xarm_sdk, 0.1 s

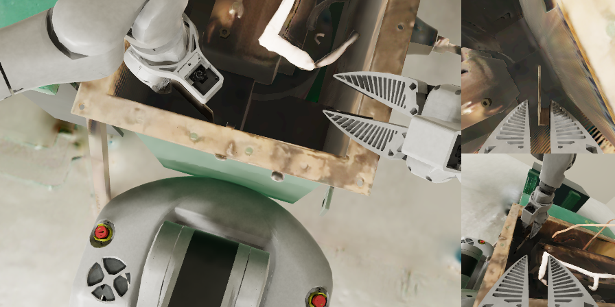R 561 -103 423, 23 75 -62, 92 4 39, 35. L 576 134 222, 5 0 -100, -90 43 -5, 38. Camera 349 -29 1119, 15 5 -99, 31 -95 0
right.set_servo_cartesian([560.7, -103.2, 423.0, 148.2, -42.9, 115.3])
right.set_gripper_position(248)
left.set_servo_cartesian([576.3, 133.8, 221.6, -177.3, 1.4, -115.7])
left.set_gripper_position(272)

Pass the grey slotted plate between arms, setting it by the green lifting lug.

right.set_gripper_position(252)
left.set_servo_cartesian([574.2, 134.9, 219.4, -177.6, 1.4, -115.7])
left.set_gripper_position(277)
